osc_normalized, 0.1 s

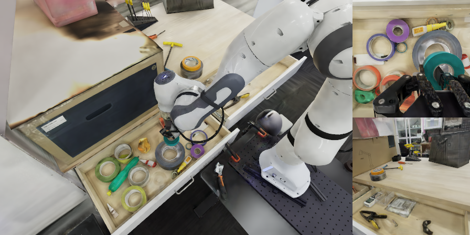R 380 282 21, -14 -2 -99, 2 100 -2, 25. Camera 72 540 800, 41 -35 -84, -65 -76 0

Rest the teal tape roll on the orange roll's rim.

[0.036, -0.075, 0.030, 0.000, 0.000, 0.000, 1.00]
